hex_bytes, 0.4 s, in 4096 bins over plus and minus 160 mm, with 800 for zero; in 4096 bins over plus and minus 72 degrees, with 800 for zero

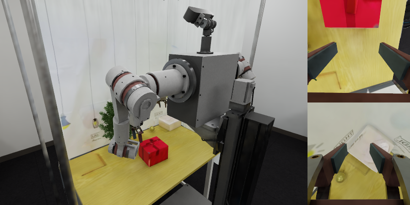R 84 556 1427, 14 85 51, 98 -4 -19, 45. L -102 597 919, 15 98 -16, 53 -21 -82, 77. Camera 771, 0 34 94, 100 0 0

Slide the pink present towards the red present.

81B9EBB5B74668AA856E080080080080080080000A
